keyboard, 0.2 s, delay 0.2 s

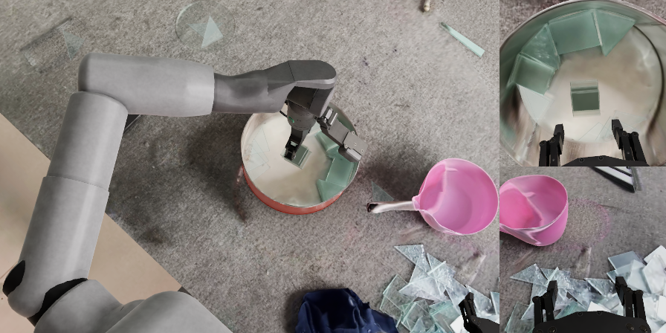R 451 933 14, 35 57 74, 90 0 -43, 72. L 108 977 362, 5 100 1, -50 4 -86, 62. Camera 1080, 0 95 30, 100 0 0

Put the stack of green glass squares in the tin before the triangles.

L> a1 f2 x1
